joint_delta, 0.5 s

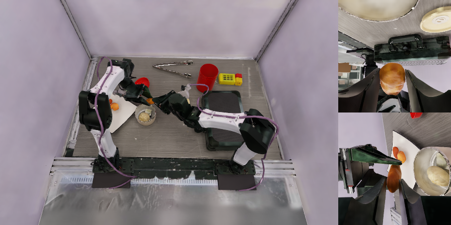R joints 58 94 56 13 21 83, 285 94 187, 75 54 -39, -15 -43 -89, 17. L joints -10 105 88 -77 28 -80, 298 140 162, -15 -45 -88, 95 -32 1, 34. Camera -198 39 981, 47 -1 -88, 1 -100 1

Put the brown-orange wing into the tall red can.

R500500501504499503485 L500500500500500500516
